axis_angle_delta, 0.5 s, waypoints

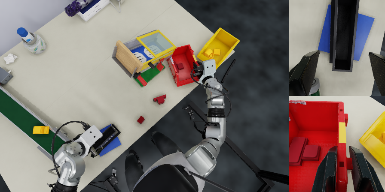R 282 -445 62, 89 -31 -35, -33 -94 -3, 16. L 259 116 103, 4 -34 -94, -99 -13 1, 65. Camera 136 -33 823, 21 -16 -96, -60 -80 0

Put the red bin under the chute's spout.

right position: 1.3 0.4 0.0; rotation: -0.50 0.28 -0.82 1.3; gripper: 0.0
left position: 0.0 0.0 0.0; rotation: -0.05 0.98 0.17 0.1; gripper: 6.4
